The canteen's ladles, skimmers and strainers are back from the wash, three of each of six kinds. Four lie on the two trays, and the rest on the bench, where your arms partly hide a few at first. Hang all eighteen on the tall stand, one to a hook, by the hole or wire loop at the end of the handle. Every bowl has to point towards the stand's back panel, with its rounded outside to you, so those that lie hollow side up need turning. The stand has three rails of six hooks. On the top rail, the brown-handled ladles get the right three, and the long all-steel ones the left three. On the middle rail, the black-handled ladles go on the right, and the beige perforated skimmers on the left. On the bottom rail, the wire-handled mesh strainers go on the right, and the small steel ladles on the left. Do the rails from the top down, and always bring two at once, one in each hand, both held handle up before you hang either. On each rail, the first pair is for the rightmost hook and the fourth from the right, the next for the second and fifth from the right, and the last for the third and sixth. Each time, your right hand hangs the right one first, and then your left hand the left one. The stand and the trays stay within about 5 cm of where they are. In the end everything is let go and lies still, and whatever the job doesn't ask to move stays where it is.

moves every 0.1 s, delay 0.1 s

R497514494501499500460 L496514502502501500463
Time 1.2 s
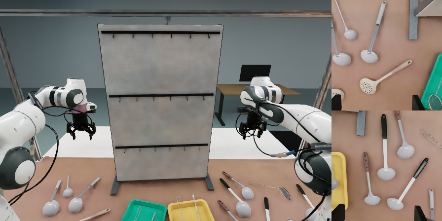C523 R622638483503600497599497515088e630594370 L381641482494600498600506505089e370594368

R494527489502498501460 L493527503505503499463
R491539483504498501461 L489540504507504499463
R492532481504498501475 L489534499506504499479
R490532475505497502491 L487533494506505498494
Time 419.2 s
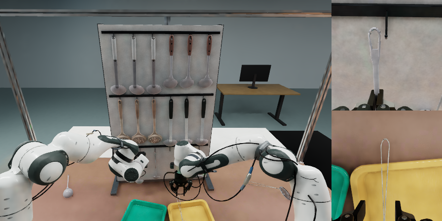C523 R522728468500600494600501506042e613616406 L453703510494551586600500507006e388602388

R502496498
R503496498
R503496497
R503497497
R504497498
R504497498
R504497498
R504498498
R503499497
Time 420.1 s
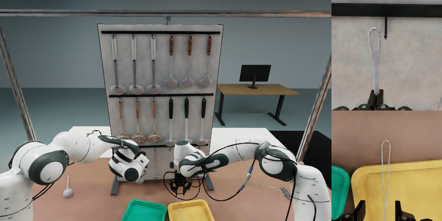C523 R522727469500600495600500506042e613616406 L453703510494550586600500507006e389602388

R502500497
R502501497
R501501498
hold
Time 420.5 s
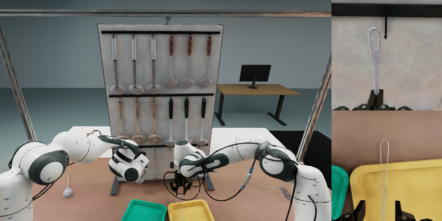C523 R523727468501600495600500506042e613615406 L453703510494550586600500507006e389602388

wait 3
R500515500
R500530500
R499531501
R496540503
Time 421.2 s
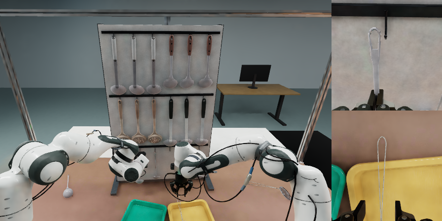C523 R525731467502600494600499506042e613616406 L453703510494550586600500507006e389602388

R492544504
R490543505
R489541504
R489536504
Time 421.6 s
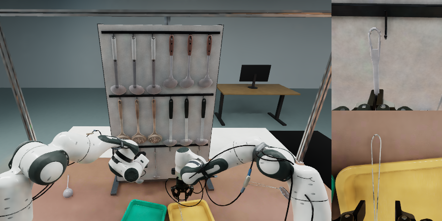C523 R525740466502600494600498505042e612618409 L453703510494550586600500507006e388602388

R490531504
R490523505
R490520505
R491519505
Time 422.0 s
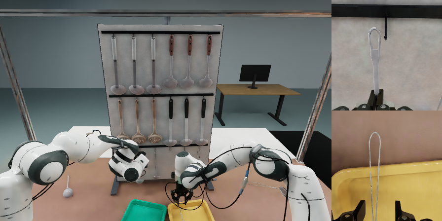C523 R525746466502600494600499505042e611621411 L453702510494550586600500507006e388602388

R491519505
R491520504
R490520504
R490521504
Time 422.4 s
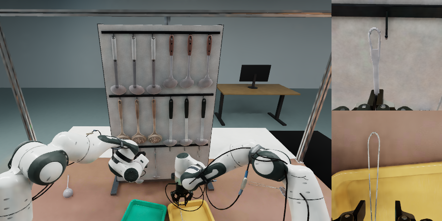C523 R525748466502600494600499505042e610622412 L453702510494550586600500507006e388602387

R491519504
R491516504
R491513504
R491512505
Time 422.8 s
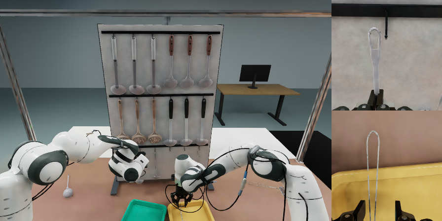C523 R525750466502600494600499505042e610623412 L453702510494550586600500507006e388602387

R491511505
R492510504
R493508503
R495504504
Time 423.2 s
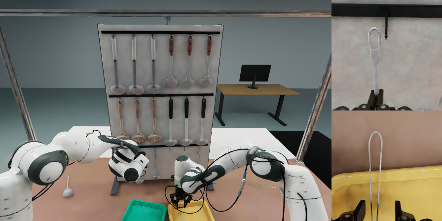C523 R524753466501600495600500506042e609625413 L453702510494550586600500507006e388602387

R497500504
R499498503
R500497501
R501498499
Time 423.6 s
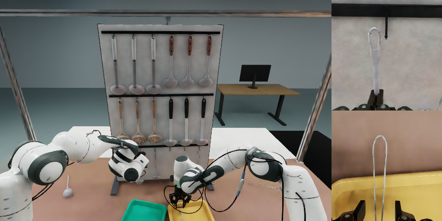C523 R522753468500600495600501506042e609626414 L453702510494550586600500507006e388602387

R502499498
R502499498
R503499498
R503499498
R503499498
R503499498
R503499498
R502499498
R502499499
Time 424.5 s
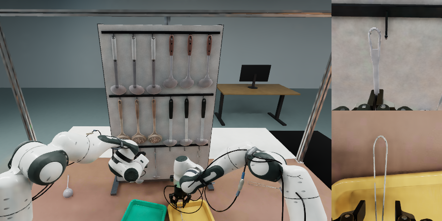C523 R523753468500600495600500506042e608626414 L453702510494550586600500507006e388602387

R501499499
R501498499
R501498499
R501498499
R501498499
R501498499499500500460
R501498499499500500460
R501498499500500500460
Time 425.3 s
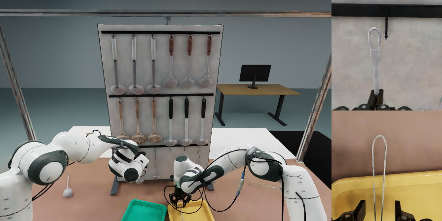C523 R523753467501600495600500506026e608626414 L453702510494550586600500507006e388602387

R500499499500500501473
R500499499500500501489
R500500499499500501489
R500500499499500501489
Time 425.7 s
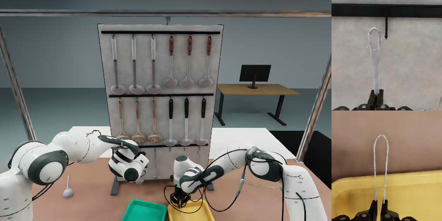C523 R523753468501600495600500506010e609626414 L453702510494550586600500507006e388602387

hold
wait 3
R498488499
R498476499
R499466499
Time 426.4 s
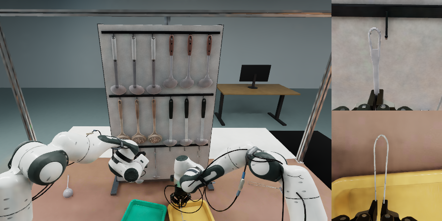C523 R523751468499600494600501506010e609624413 L453702510494550586600500507006e388602387

R502460499
R503458499
R504459499
R504472498
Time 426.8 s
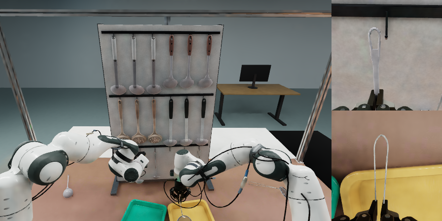C523 R522739468499600494600502506010e611620410 L453702510494550586600500507006e388602387

R503484499
R503495499
R502501499
R502502499
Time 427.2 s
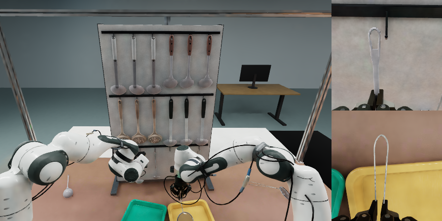C523 R523735467499600495600501506010e611617408 L453702510494550586600500507006e388602387

hold
hold
hold
hold
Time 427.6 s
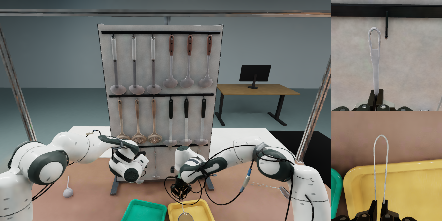C523 R523736467500600494600500506010e612617408 L453702510494550586600500507006e388602387

R498500501
R498500501
R498500501
R498500501
R498500501
R498500501
R498500501
R498500501
R498500501
R498501500
R498501500
R498502500
R498502500
R499502500
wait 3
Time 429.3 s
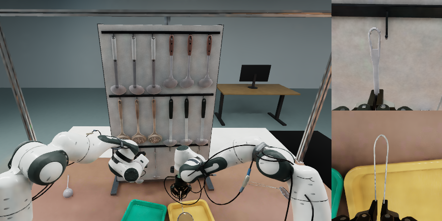C523 R523736467500600494600501506010e611618408 L453702510494550586600500507006e388602387

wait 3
R501484502502500499490
R501468503504500500490
R504459509512500500490
R509455513519501499490
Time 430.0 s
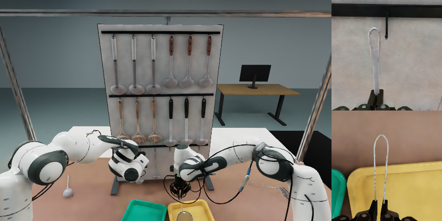C523 R521732469499600496600502506010e611616406 L453702510494550586600500507006e388602387

R514461515526502499490
R518470517531503498490
R521478516532503498490
R522481515532503498490
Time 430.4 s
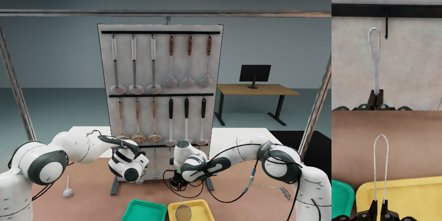C523 R522722475499598519600500505010e611610399 L453702510494550586600500507006e388602387

R522481516532503499490
R521479516531502500490
R519478515531502501490
R518477514530501501490
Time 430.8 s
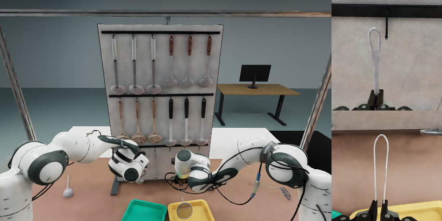C523 R525718482503588548600496501010e610606391 L453702510494550586600500507006e388602387

R517477512530501502490
R516477511529501502490
R515478510528501502490
R516478510528501502490
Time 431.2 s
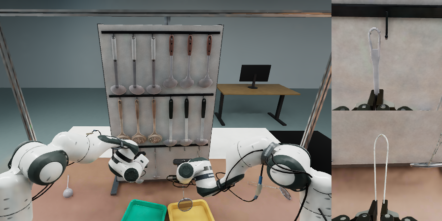C523 R528713489504570571600497498010e609604388 L453702510494550586600500507006e388602387

R516477510528501501490
R516477510528501501490
R515477514528500501490
R514478518528500501490
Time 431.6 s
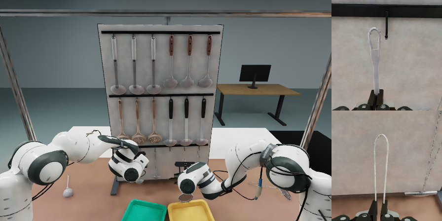C523 R531706495506547588600497495010e607604387 L453702510494550586600500507006e388602387

R511483526526500501490
R508489531522499501490
R504496530517498501490
R499500529511498501490
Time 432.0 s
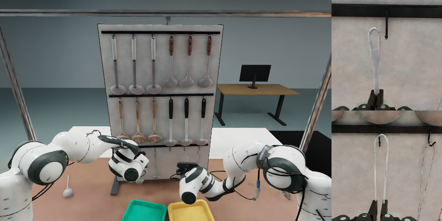C523 R535700504508524597600498492010e605606389 L453702510494550586600500507006e388602387

R496501526507498501490
R494501522504497501490
R493501518503497501490
R494502514503497501490
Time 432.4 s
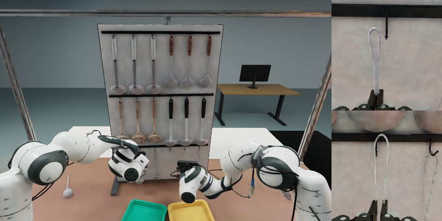C523 R535700511509519598600498491010e603609393 L453702510494550586600500507006e388602387

R495503511502497501490
R495504510502497501490
R496503509502496501490
R496503510502496500490
